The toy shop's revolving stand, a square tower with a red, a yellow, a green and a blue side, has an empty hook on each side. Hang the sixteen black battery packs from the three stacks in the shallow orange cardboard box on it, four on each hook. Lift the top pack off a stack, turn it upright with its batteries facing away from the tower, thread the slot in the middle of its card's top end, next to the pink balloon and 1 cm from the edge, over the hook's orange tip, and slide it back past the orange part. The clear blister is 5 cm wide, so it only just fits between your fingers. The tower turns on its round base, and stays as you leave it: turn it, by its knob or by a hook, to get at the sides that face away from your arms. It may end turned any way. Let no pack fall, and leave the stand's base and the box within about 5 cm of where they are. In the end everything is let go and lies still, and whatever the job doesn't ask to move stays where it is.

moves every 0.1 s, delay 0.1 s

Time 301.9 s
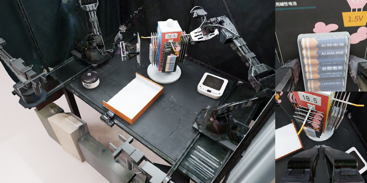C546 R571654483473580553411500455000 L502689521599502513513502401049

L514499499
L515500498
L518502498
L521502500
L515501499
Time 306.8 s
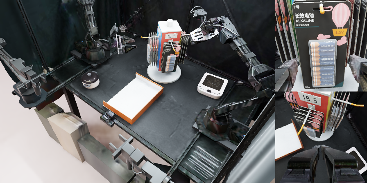C546 R571654483473580553411500455000 L496677520599502514514501401054

hold
L500502500
hold
hold
hold
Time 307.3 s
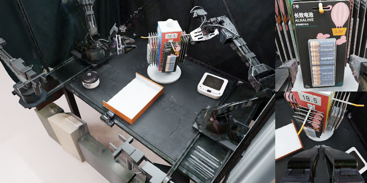C546 R571654483473580553411500455000 L496677520599502514514502401054

hold
hold
hold
hold
hold
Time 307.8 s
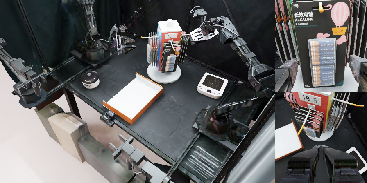C546 R571654483473580553411500455000 L496677520599502514514502401054

hold
hold
hold
hold
hold
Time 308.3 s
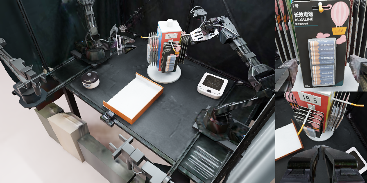C546 R571654483473580553411500455000 L496677520599502513513502401054

done
